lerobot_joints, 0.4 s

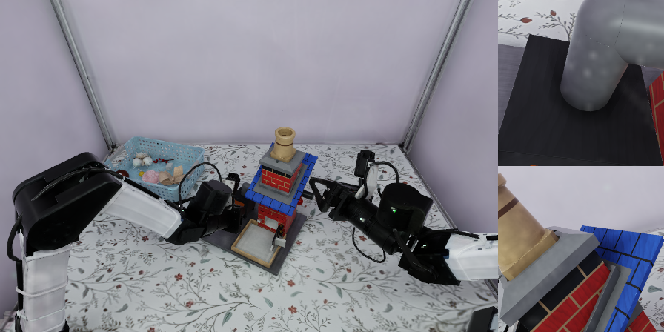R joints 48 73 26 42 16 33, 288 -139 232, 84 53 -7, 43 -74 -52, 61. L joints -47 115 55 23 -12 -21, 363 58 52, 69 -44 -58, -42 -89 17, 0. Camera -184 17 678, 77 1 -64, 1 -100 -1
{"right_j1.pos": 48.4, "right_j2.pos": 72.8, "right_j3.pos": 26.2, "right_j4.pos": 42.0, "right_j5.pos": 16.0, "right_j6.pos": 32.9, "right_grip.pos": 65, "left_j1.pos": -47.3, "left_j2.pos": 115.0, "left_j3.pos": 55.1, "left_j4.pos": 22.9, "left_j5.pos": -11.6, "left_j6.pos": -21.4, "left_grip.pos": 0}

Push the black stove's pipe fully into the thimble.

{"right_j1.pos": 48.4, "right_j2.pos": 72.8, "right_j3.pos": 26.2, "right_j4.pos": 42.0, "right_j5.pos": 16.0, "right_j6.pos": 32.9, "right_grip.pos": 66, "left_j1.pos": -46.4, "left_j2.pos": 117.8, "left_j3.pos": 56.6, "left_j4.pos": 23.8, "left_j5.pos": -10.9, "left_j6.pos": -20.4, "left_grip.pos": 0}
